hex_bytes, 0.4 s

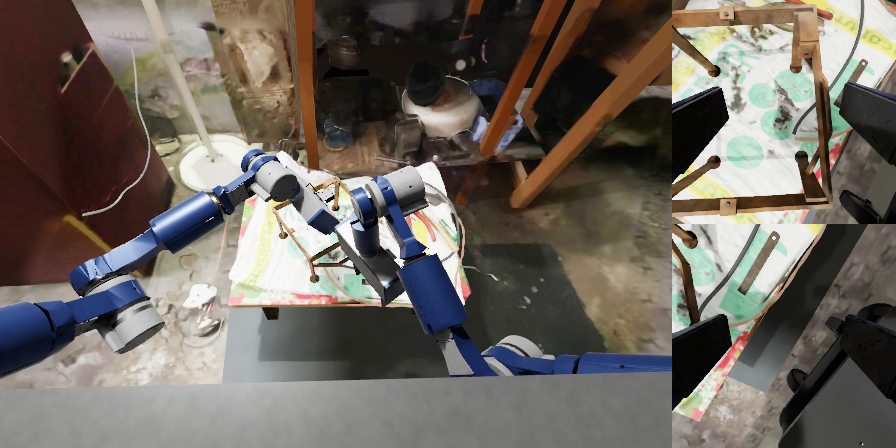R 79 644 325, 14 99 9, 55 -1 -83, 86. L -15 641 510, 42 86 28, 56 0 -83, 86. Base. Camera 831, 0 79 61, 100 1 0

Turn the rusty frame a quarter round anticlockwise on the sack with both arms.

8008008008008008000008008008008008008000008F1847806
